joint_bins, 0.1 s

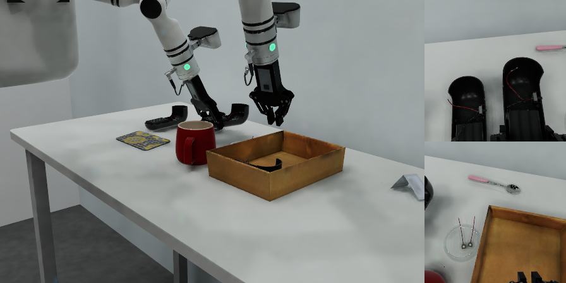R joints 54 76 -144 -85 60 55 50, 440 -195 120, 36 8 -93, 20 -98 -1, 12. L joints -63 -115 126 46 -33 -55 -46, 496 58 59, 46 -8 -89, -18 -98 0, 56. Camera -302 -812 362, 65 71 -29, 74 -68 0

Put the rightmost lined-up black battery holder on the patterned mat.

128 128 128 128 128 128 128 43 128 128 128 128 128 128 128 165
